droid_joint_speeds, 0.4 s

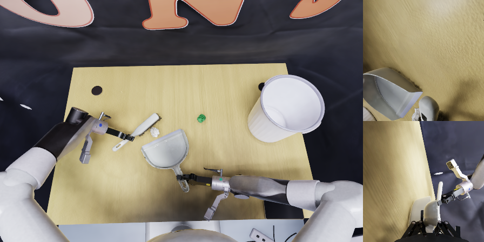R joints 62 51 -125 -100 -36 -10 -40, 266 7 69, 17 98 -14, 21 10 97, 12. L joints -87 45 121 -60 94 -39 51, 455 232 64, -6 -61 -79, 52 66 -54, 19. Camera 187 4 982, 35 -1 -94, -3 -100 0

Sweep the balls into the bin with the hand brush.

[0.00, 0.00, 0.00, 0.00, 0.00, 0.00, 0.00, 1.00, -0.03, 0.12, -0.05, -0.33, -0.11, -0.05, -0.28, 0.99]
